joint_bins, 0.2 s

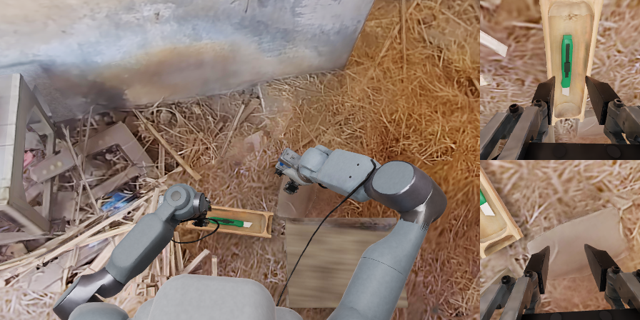R joints 29 65 -116 77 87 -24 -13, 503 -166 165, 9 15 -98, 89 -46 1, 42. L joints 52 -65 4 -101 -124 -33 -82, 374 92 165, 11 -18 -98, 99 -3 11, 34. Camera 64 -26 1553, 35 2 -94, 8 -100 1

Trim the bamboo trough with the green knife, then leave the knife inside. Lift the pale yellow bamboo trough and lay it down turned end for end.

128 128 128 128 128 128 128 108 128 127 129 129 129 127 128 88
